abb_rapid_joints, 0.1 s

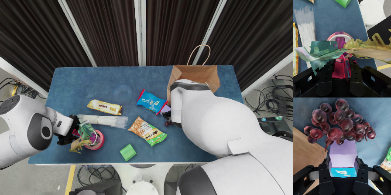R joints 36 17 -22 -143 103 153 -1, 470 -124 55, 32 44 -84, -81 59 0, 45. L joints 6 -21 9 -166 -11 138 82, 307 299 143, -6 -21 -98, -97 24 1, 26. Camera 179 -33 869, 41 3 -91, 4 -100 -1
T_ROB_R: MoveAbsJ [36.1,16.9,-22.2,-143.0,103.4,153.4,-0.8], vmax, fine, tool0;
T_ROB_R: g_MoveTo 44.8;
T_ROB_L: MoveAbsJ [5.9,-21.3,9.3,-166.2,-11.1,138.2,81.9], vmax, fine, tool0;
T_ROB_L: g_MoveTo 25.9;

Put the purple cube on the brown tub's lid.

T_ROB_R: MoveAbsJ [37.1,13.6,-22.1,-144.8,100.1,156.1,2.8], vmax, fine, tool0;
T_ROB_R: g_MoveTo 4.6;
T_ROB_L: MoveAbsJ [6.3,-23.5,9.0,-166.5,-10.6,136.8,81.2], vmax, fine, tool0;
